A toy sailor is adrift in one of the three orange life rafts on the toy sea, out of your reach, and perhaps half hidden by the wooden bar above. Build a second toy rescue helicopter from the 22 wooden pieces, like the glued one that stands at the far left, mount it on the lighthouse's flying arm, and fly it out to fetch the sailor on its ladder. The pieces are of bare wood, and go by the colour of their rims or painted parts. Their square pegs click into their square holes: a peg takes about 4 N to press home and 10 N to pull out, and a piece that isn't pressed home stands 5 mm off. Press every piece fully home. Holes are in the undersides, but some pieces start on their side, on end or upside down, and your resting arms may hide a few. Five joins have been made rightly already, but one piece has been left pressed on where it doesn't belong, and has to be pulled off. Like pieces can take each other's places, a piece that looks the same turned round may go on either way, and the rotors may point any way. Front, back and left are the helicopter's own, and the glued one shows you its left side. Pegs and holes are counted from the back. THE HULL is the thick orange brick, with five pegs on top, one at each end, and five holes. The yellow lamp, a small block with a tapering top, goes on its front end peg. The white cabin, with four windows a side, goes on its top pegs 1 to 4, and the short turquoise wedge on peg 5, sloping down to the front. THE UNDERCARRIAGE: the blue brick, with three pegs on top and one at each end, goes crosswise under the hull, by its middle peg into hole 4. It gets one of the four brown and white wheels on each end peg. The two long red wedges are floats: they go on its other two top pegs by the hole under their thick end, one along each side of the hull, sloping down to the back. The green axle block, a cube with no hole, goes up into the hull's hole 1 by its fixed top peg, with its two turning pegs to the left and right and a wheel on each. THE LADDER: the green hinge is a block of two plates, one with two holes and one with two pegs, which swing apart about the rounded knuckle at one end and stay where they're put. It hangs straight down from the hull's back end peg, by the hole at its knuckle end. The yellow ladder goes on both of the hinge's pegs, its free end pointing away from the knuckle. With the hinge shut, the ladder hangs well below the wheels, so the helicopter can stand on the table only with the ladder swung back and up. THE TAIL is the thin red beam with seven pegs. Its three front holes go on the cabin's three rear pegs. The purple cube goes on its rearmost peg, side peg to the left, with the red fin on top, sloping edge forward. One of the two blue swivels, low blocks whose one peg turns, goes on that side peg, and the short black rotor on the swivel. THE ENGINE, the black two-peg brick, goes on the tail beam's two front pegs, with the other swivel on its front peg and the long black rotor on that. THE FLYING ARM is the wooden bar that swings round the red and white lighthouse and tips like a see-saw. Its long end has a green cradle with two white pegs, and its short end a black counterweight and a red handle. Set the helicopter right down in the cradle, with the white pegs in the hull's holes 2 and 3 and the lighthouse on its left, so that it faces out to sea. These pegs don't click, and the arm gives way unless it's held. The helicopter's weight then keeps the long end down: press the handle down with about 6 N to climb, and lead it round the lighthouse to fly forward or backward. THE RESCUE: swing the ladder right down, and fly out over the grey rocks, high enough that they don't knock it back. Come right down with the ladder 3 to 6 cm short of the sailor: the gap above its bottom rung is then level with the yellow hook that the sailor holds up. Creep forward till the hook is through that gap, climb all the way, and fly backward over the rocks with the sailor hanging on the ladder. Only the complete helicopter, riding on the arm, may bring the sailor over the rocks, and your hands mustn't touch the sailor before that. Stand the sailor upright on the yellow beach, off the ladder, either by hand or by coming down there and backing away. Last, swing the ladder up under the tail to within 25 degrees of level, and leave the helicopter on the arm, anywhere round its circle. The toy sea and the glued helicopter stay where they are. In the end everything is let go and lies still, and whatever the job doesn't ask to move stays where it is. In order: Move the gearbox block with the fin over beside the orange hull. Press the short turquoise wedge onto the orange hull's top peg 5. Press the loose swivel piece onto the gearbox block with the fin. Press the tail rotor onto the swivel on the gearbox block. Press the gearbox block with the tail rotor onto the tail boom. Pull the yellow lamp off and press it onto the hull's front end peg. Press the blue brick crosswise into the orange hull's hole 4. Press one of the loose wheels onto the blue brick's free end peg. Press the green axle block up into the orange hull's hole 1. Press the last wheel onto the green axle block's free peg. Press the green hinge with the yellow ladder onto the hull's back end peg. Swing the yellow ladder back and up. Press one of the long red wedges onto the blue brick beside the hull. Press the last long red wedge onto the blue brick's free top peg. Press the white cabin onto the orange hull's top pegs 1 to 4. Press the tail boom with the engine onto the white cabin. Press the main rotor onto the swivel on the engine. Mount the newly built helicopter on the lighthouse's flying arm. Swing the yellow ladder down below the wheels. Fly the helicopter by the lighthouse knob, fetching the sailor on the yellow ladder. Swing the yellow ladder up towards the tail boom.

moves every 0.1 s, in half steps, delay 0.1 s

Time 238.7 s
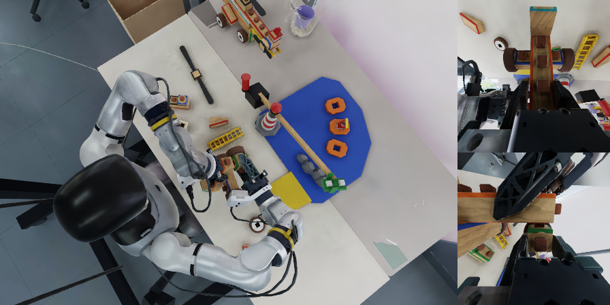C579 R507675280447511584527408529031e514643219 L498683270544590494467522592032e452631310

R520506503
R514504501
R508506498
R504504498
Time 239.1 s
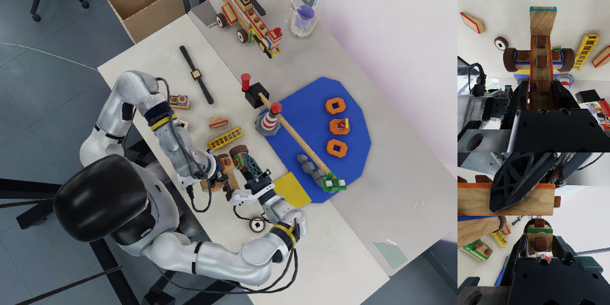C579 R508675281447510584527408528031e515644220 L498683270544590494467522592032e452631310

R504504498
R503504496
R503504496
R503504496
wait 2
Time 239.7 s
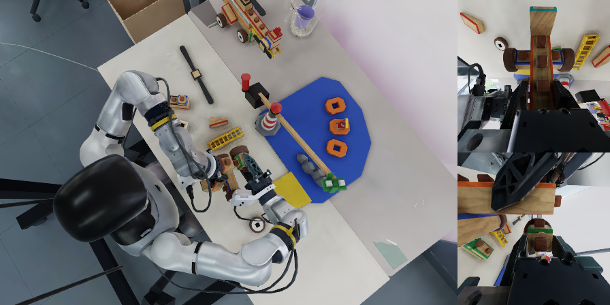C579 R509675280447511584527408528031e515644220 L498683270543590494467522592032e452631310

hold
hold
R496500500
R492498497500498500490
R492498497
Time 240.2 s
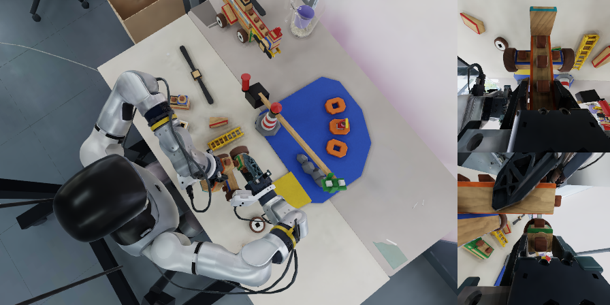C579 R508675280447511584527408528031e515644220 L498683270543590494467522592032e452631310

R495498498
R496500500
R496500500
R496500500
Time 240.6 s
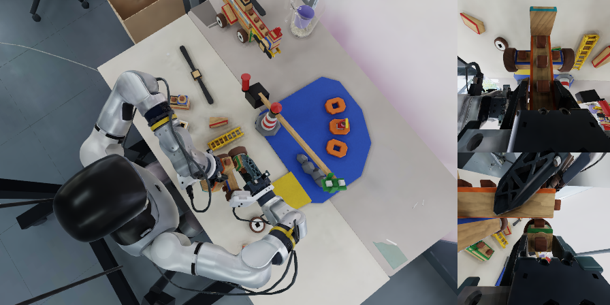C579 R507675280447510584527408528031e515644219 L498683270543590494467522592032e452631310

hold
R496498500
R495496498
R497490504
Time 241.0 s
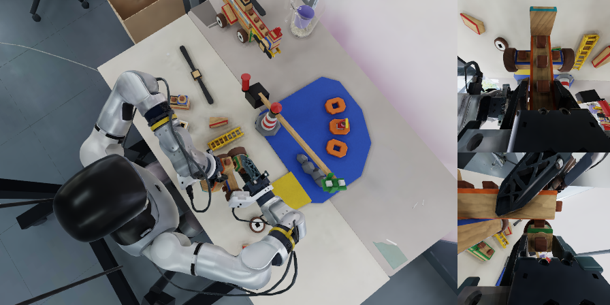C579 R507675279447511584526408529031e515643219 L498683270543590494467522592032e453631310

R499484507
R498490501
R495500491
R493508490
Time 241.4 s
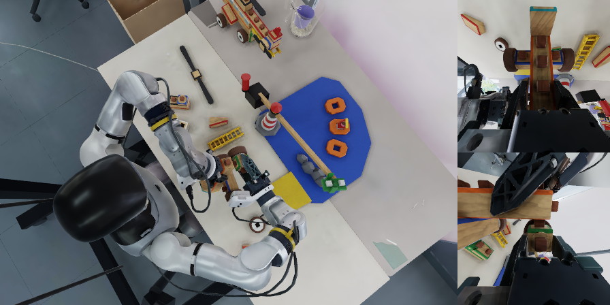C579 R508674279448511584526408528031e514643218 L498683270543590494468522592032e453631310

R489514492
R491512500
R491510505
R493504508
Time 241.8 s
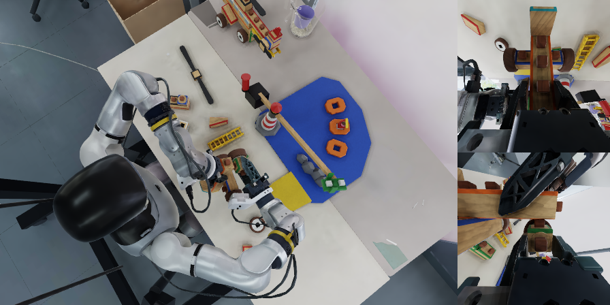C579 R507676278448511585526408528031e514643218 L498683270543590494467522592032e453631310

R493498513
R497490511
R499482512
R502482504
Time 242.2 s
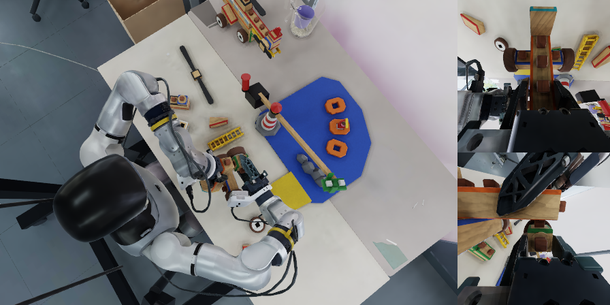C579 R507675280447512584525408529031e515643219 L498683270543590494467522592032e453631310

R502486499
R500492496
R498494492
R493504495
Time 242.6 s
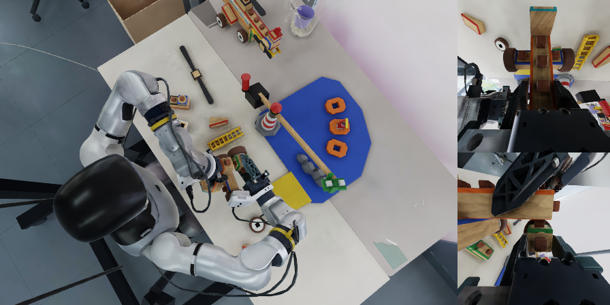C579 R508674279447511584526408529031e514643219 L498683270543590494467522592032e453631310

R487516498
R489514501
R492508502
R494502501
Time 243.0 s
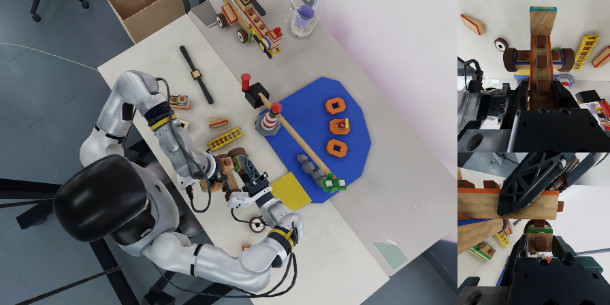C579 R507676279448511585526408528031e514643218 L498683270543590494467522592032e453631310

R494500501
R494500501
R493500499
R493500499
R496500500
hold
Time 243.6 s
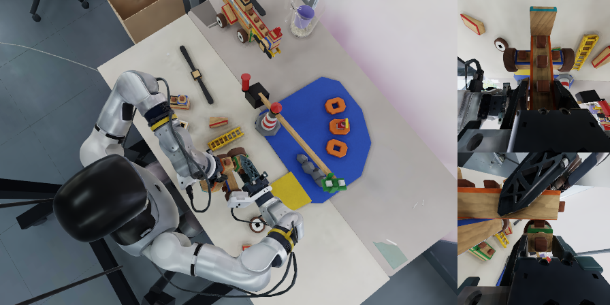C579 R507676279448511585526408528031e515643218 L498683270543590494467522592032e453631310

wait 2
R503496501
R506494503
R509492504
R514494504
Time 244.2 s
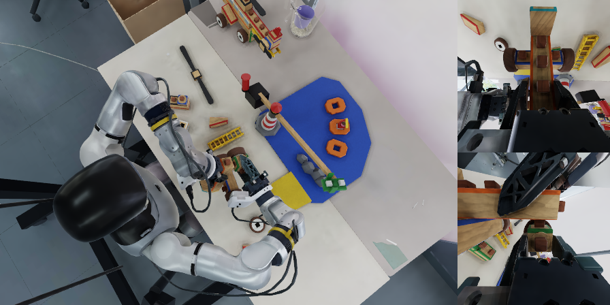C579 R507676279446512583526408530031e515644219 L498683270543590494467522592032e453631310

R519498506
R516500505
R515502503503504496490
R514500501503506496490
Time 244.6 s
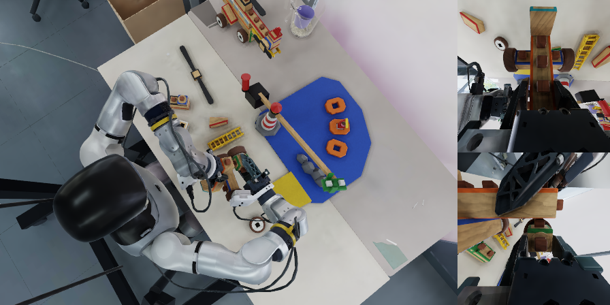C579 R507675280444510582527408530031e515645221 L498683270543590494467522592032e452631310

R513500502501506497490
R512500501501506497490
R512500501501506497490
R511498503
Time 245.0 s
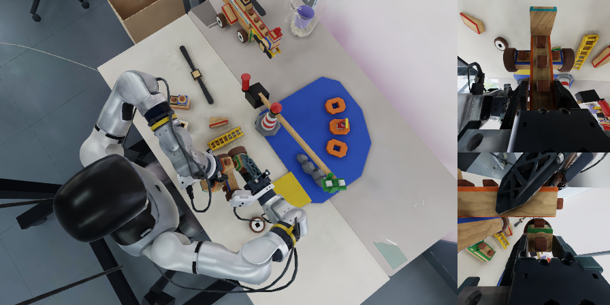C579 R508676280445511583527408530031e515645221 L498683270543590494467522592032e452631310

R508498503
R505498502
hold
hold
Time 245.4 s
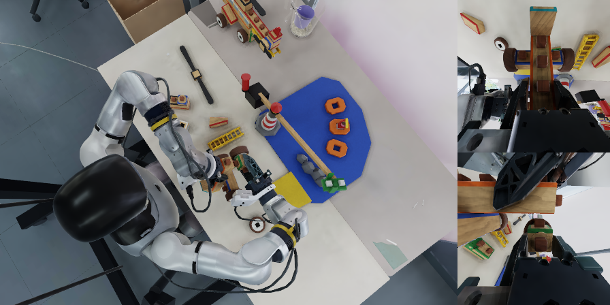C579 R509675280447511584527408529031e515645221 L498683270543590494467522592032e452631310

hold
hold
R496500497
R494498497
R495498498
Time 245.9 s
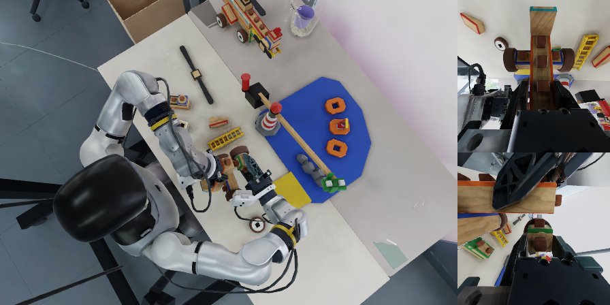C579 R509675280447511584527408529031e515644220 L498683270543590494467522592032e452631310

R496500500
hold
hold
hold
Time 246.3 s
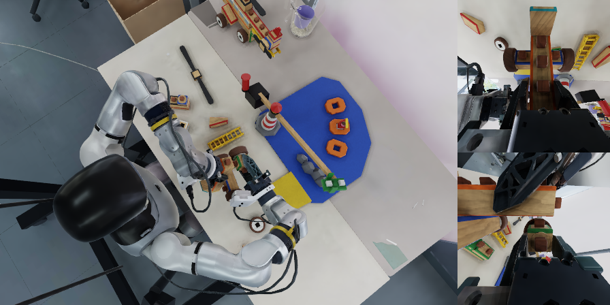C579 R508675280447511584527408529031e515644220 L498683270543590494467522592032e452631310

hold
R498500501
R496500500501498497490
R496500500
R495500498
R495500498
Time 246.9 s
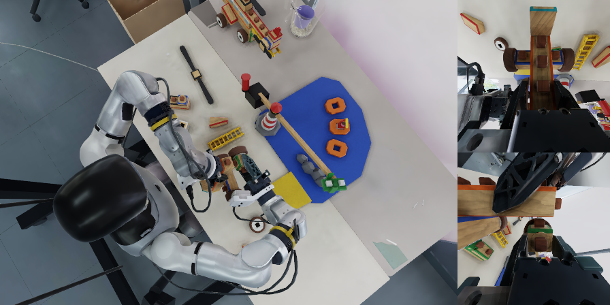C579 R508675280447510584526408528031e515644220 L498683270543590494467522592032e452631310

R496500497
R495500498
R495500498
R494502497
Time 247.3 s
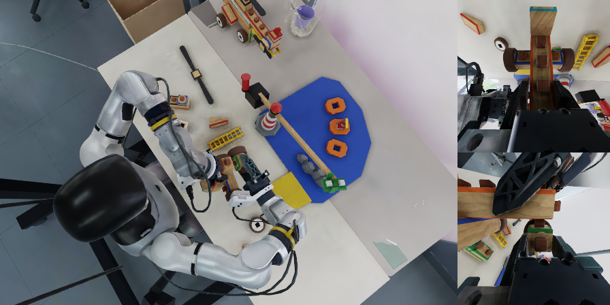C579 R507675280447511584525407528031e515643219 L498683270543590494467522592032e452631310

R494502497
R492502502
R492504506
R493506499
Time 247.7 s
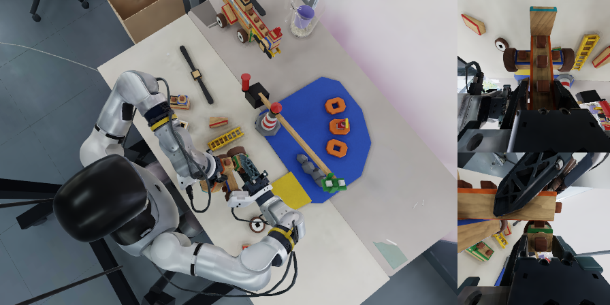C579 R506675280446511584526408528031e514643218 L498683270543590494467522592032e453631310

R496510493
R499506489
R500502491
R502496495
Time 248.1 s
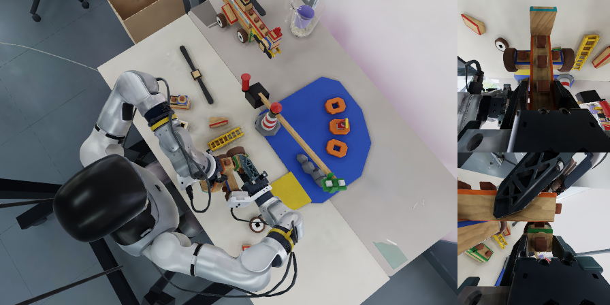C579 R506675279447510584526407527031e514643218 L498683270543590493468523592032e453631310

R504492498
R504492503
R501492506 L500502504
R499496507
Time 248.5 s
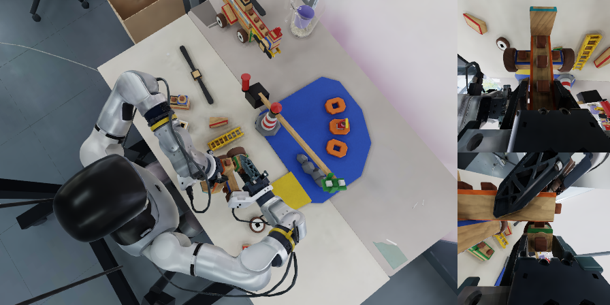C579 R507674279446512583525408529031e514643219 L498683269544590493468523592032e453631310

R497500506
R494506505
R492510502
R494510497
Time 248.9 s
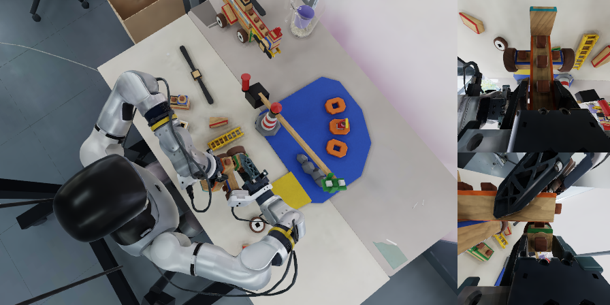C579 R506675280447511584526408528031e514643219 L498683270543590495467521592032e453631310

R494512492
R499500494 L502498495
R504492495
R503492496
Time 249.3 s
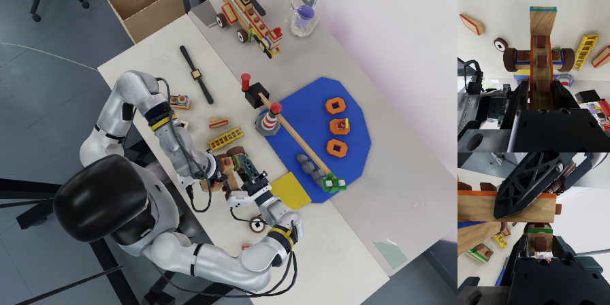C579 R506675280447510584526407528031e514643218 L498683270543590494467522592032e453631310

R502494499
R500496500
R500496500
R500496500
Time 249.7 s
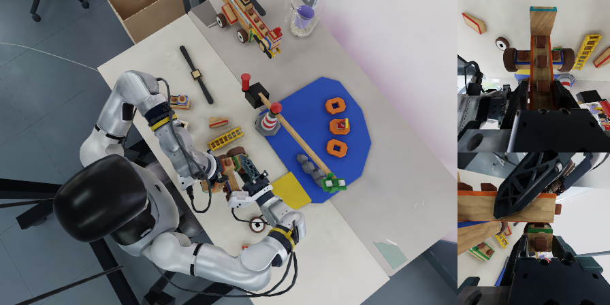C579 R507674279446512583525408529031e514642218 L498683270544590493468523592032e453631309

R500496500
R500496500
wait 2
R488496499500498504490 L502502504
R478496498 L505502506
R472494499500494504490 L508502507500498500490
R470492498501492506490 L512502510501496497490
R472494499500488509490 L509502509
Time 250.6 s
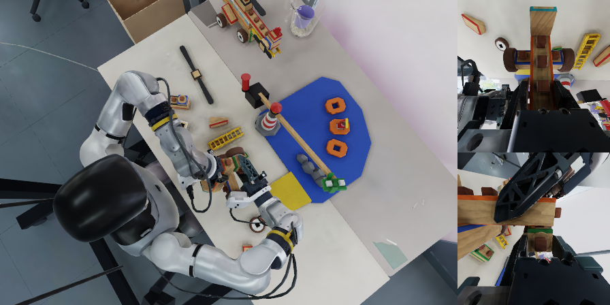C579 R505674279447511584526408528031e514642217 L498683270543590494468522592032e453631309

R477496499500488509490 L508502507
R478496498500490504490 L508502507
R480494497503492496490 L508500507
R480494497498496501490 L507500505
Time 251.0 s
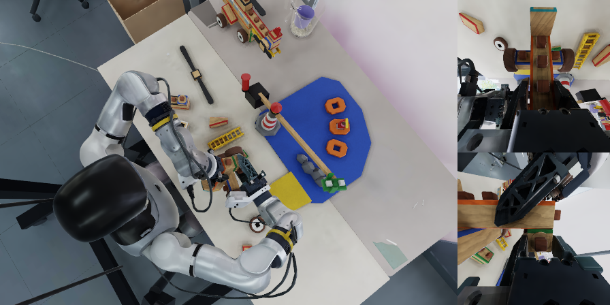C579 R505674279447511584525407528031e514642217 L499683270544590494468521592032e453631309

R479496495495498507490 L507500505
R478496496497494511490 L507500505
R477496499500488509490 L508500507
R487498500502490504490 L502500504499496498490
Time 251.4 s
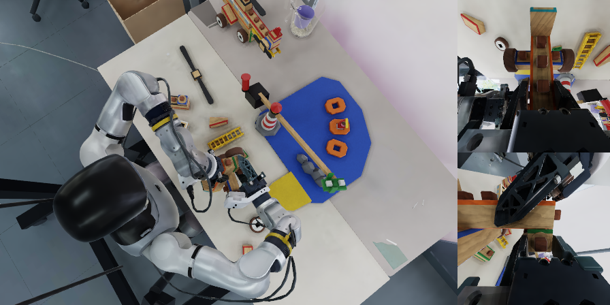C579 R505674279449512585526408528031e514641216 L499683270544590494469522592032e453631309

R495500498501494502490 L498500501498498501490
R500504500 L497500499
R508506503500498500490 L496500497
R507506501
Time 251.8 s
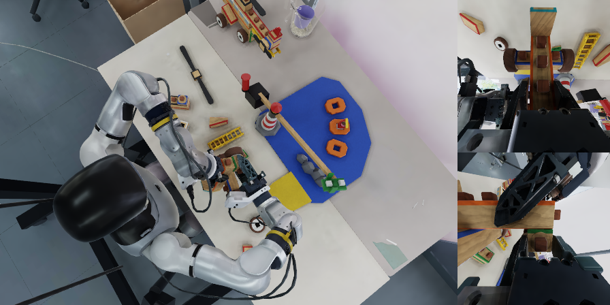C579 R505674279446510584527408528031e514642217 L499683270544590495467521592032e453631309

R504506500 L496500497
R504506498 L496500497
R504506498 L496502497
R504506498 L496500497
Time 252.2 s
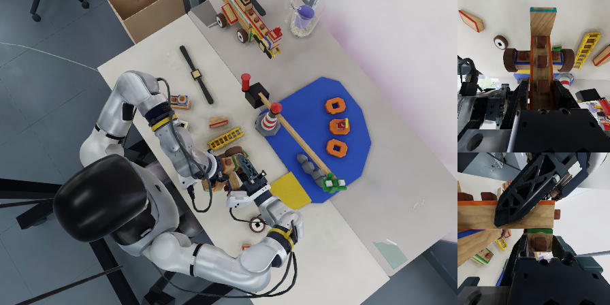C579 R505674279446510583526408528031e514642218 L499683270544589494467522592032e453631309

R504506500 L496500497
R504506500 L496500497
R504506500 L496500497
R504506500
R504504498
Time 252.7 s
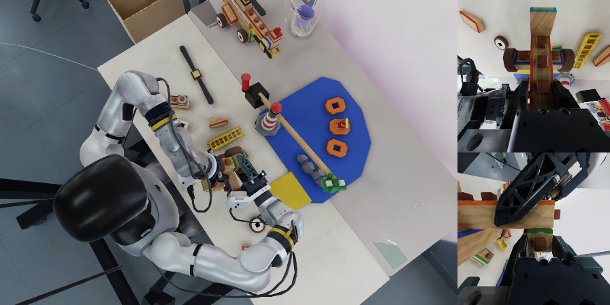C579 R505674279445510583526408528031e514642218 L499683270544590494467522592032e453631309

R503504501
R503504501
R504504500
R503504501
R503504501
R503504501
R504504500
R504504500
R499502498
R496502497
R496502497497502499514
R497500499498500501513
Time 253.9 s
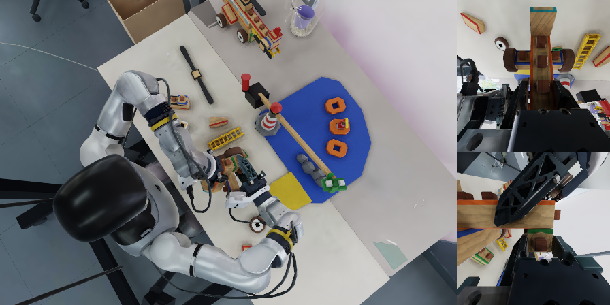C579 R505674279446510583526408528032e514642217 L498683270544590494468522592032e453631309

R498500501498500501511
R489496501 L506498499
R488496502500496504500 L506498499
R487496500500494504500 L504498500
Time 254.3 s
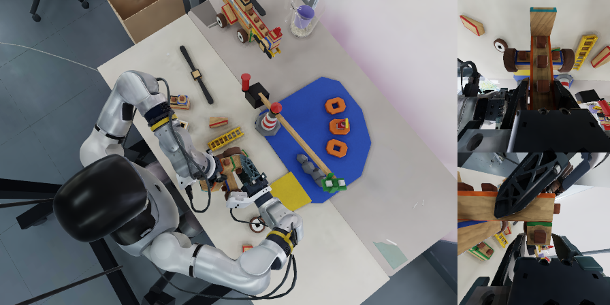C579 R506674279448511585525407528042e514642217 L498683270543590494467521592032e453631309

R489496501
R495498498
R502498495
R506498490
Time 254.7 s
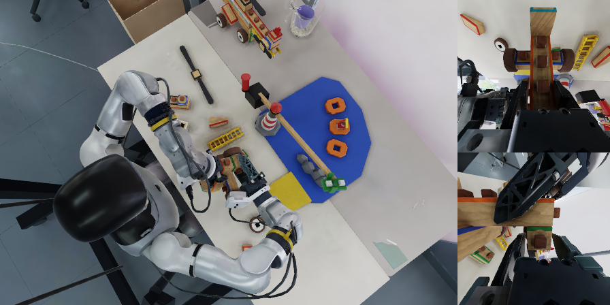C579 R505674279446510584526408528042e514642217 L498683270543590494467522592032e453631309

R515500476
R519498467
R528496454
R532496449
